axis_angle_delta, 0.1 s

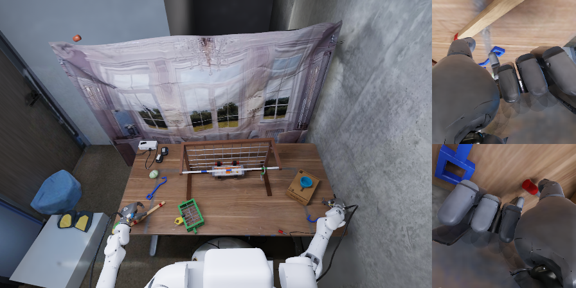R 482 -658 18, 32 23 -92, -19 96 18, 34, tips -52 -146 231, -50 -191 233, -17 -147 130, 6 -146 128, 25 -145 122. L 419 523 79, 17 -20 -96, 78 62 1, 30, tips -79 146 218, -79 184 219, -37 148 124, -17 150 124, 3 154 118. Camera -89 39 1346, 63 2 -77, 0 -100 -3

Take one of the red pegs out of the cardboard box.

right position: 0.1 0.3 -0.4; gripper: 1.7; thumb: 0.3 -0.5 -0.1; index: 0.2 0.7 -0.1
left position: 0.0 0.0 0.0; rotation: 0.97 0.24 0.09 0.1; gripper: 3.2; thumb: 0.0 0.0 0.0; index: 0.0 -0.1 0.0; ring: 0.0 0.0 0.0
